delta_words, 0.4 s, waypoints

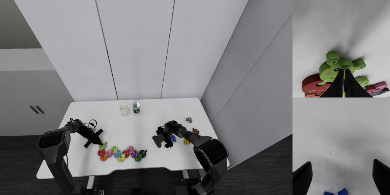R 120 825 379, -13 99 7, -51 -13 85, 76. L -302 854 369, 52 84 -16, 65 -27 71, 0. Camera 880, 1 72 69, 100 -1 0

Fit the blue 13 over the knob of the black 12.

R right 87 down 10 away 45 tipaway 1 ccw 3 tipright 6 open 1 L left 1 down 4 near 2 tipleft 1
